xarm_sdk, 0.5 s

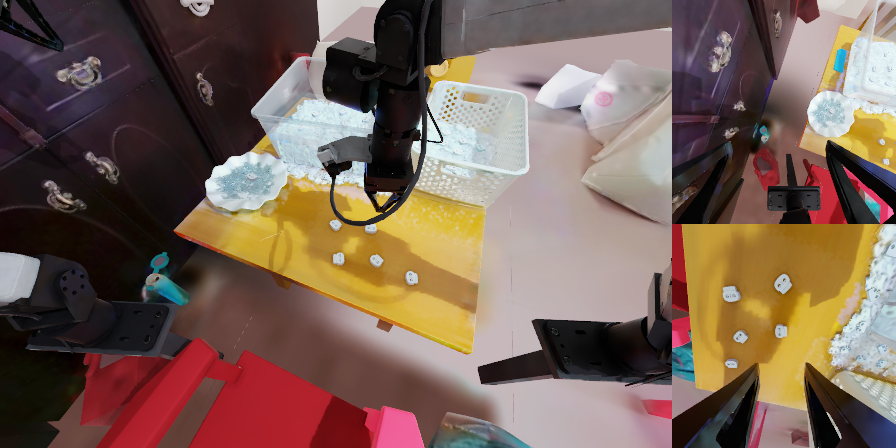R 214 -51 99, -2 4 -100, 100 -4 -2, 47. L 280 445 318, 50 2 -87, 0 -100 -2, 98. Camera -83 0 424, 59 6 -81, 5 -100 -3
right.set_servo_cartesian([213.9, -51.4, 99.2, -178.7, -2.1, 87.9])
right.set_gripper_position(407)
left.set_servo_cartesian([279.6, 444.7, 318.1, -178.9, -29.9, -0.3])
left.set_gripper_position(850)

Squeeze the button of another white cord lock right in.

right.set_servo_cartesian([211.3, -44.1, 64.4, -179.8, 0.1, 87.9])
right.set_gripper_position(418)
